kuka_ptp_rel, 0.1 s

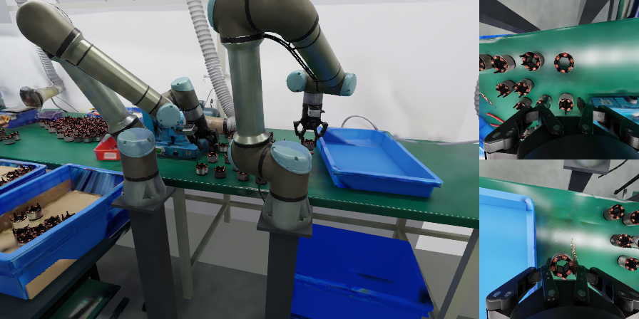R joints 63 -99 131 -122 -90 -34, 387 -299 121, 0 0 -100, -13 99 0, 49. L joints 38 -116 157 -152 -82 -46, 315 123 84, 32 -18 -93, 9 98 -16, 67. Camera -747 -286 519, 89 22 -40, 24 -97 0

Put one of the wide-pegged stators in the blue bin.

R: PTP_REL {A1 -3.36, A2 0.97, A3 -1.07, A4 0.15, A5 0.01, A6 -3.36}
R: GRIP(37.1)
L: PTP_REL {A1 -1.99, A2 3.01, A3 -2.00, A4 0.07, A5 -0.35, A6 2.10}
L: GRIP(66.3)
